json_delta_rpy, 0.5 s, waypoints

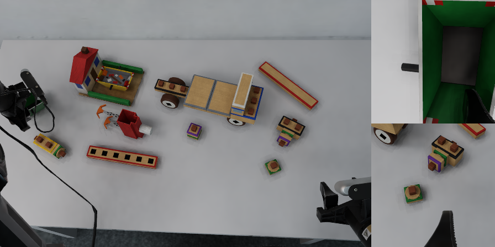R 168 -277 169, 76 10 -64, 14 -99 1, 57. L 404 499 37, 17 11 -98, -79 -58 -20, 24. Camera 1 -6 849, 41 6 -91, 1 -100 -6

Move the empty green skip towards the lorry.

{"right": {"rotation": {"roll": 0.0, "pitch": -0.1, "yaw": 0.0}, "grip": 0.58}, "left": {"position": {"x": 1.8, "y": -0.7, "z": 0.0}, "rotation": {"roll": 0.2, "pitch": -0.3, "yaw": 0.1}, "grip": 0.00}}
